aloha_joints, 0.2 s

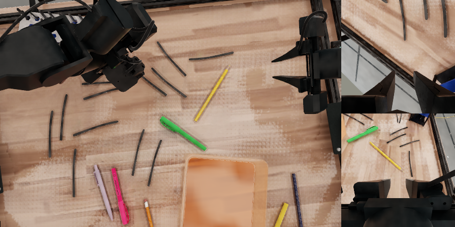R joints -52 50 25 -27 -25 130, 143 -257 114, 18 67 -72, 97 1 26, 29. L joints 32 106 78 -29 -11 94, 235 54 133, 41 -39 -82, -30 79 -53, 21. Camera 5 -8 699, 11 -1 -99, -11 -99 0
[0.562, 1.848, 1.370, -0.505, -0.192, 1.636, 0.26, -0.906, 0.878, 0.438, -0.466, -0.444, 2.266, 0.37]

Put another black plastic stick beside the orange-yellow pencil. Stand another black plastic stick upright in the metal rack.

[0.587, 1.957, 1.405, -0.372, -0.011, 1.308, 0.28, -0.960, 0.644, 0.316, -0.466, -0.499, 2.241, 0.37]
